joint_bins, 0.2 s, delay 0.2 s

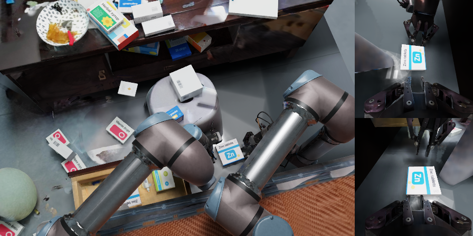R joints 38 -8 104 -158 -76 30, 362 -403 23, -10 50 -86, 99 10 -5, 33. L joints 33 -8 91 -184 -110 -154, 372 -240 71, -18 -32 -93, -97 -7 21, 32. Camera 67 2 1695, 31 -8 -95, -24 -97 0

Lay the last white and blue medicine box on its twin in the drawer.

128 128 128 128 128 128 95 128 129 128 128 128 128 92
